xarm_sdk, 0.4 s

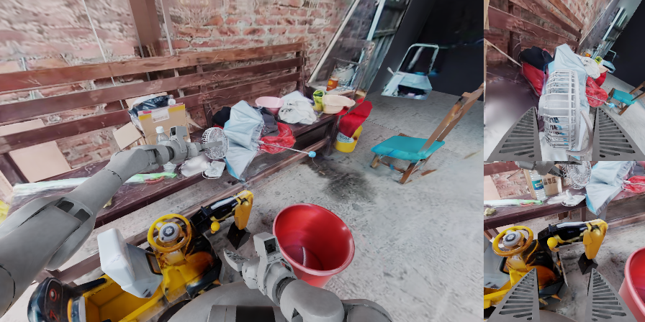R 376 37 465, 70 41 -59, 41 -90 -14, 94. L 819 191 575, 80 -49 -35, -35 -85 39, 105. Base. Camera 42 28 1059, 80 2 -60, 2 -100 0
right.set_servo_cartesian([376.2, 36.7, 465.0, -166.9, -52.9, 14.1])
right.set_gripper_position(669)
left.set_servo_cartesian([819.2, 190.6, 575.5, 131.4, -58.5, 21.5])
left.set_gripper_position(742)
base.move(0.0, 0.0, 0.0)

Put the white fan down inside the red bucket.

right.set_servo_cartesian([376.1, 36.9, 464.9, -166.7, -52.9, 13.9])
right.set_gripper_position(677)
left.set_servo_cartesian([824.8, 187.3, 574.7, 131.1, -58.6, 21.8])
left.set_gripper_position(743)
